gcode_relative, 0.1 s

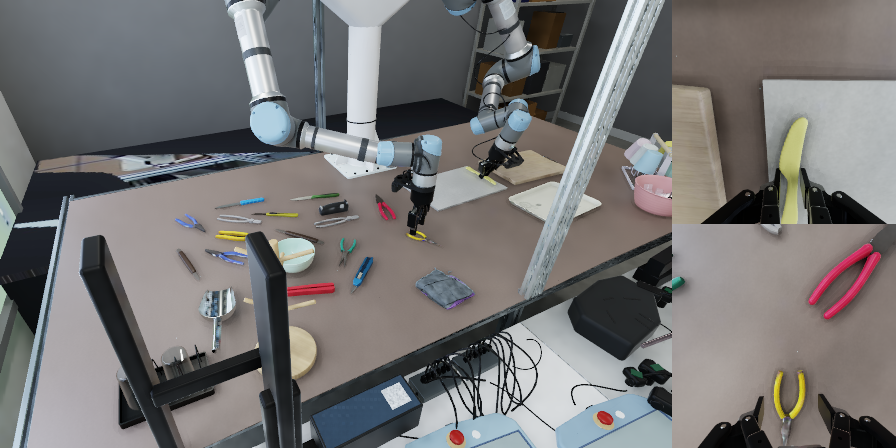R 604 -123 34, 0 0 -100, -50 87 0, 70. L 395 401 24, -34 0 -94, 1 -100 0, 27. Camera 1445 -870 789, -74 38 -56, 45 89 0

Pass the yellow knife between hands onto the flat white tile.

T1 G91 G1 X0.2 Y-0.1 Z-3.6
T2 G91 G1 X0.0 Y0.0 Z0.0 A0.0 B0.0 C0.0 S0.1
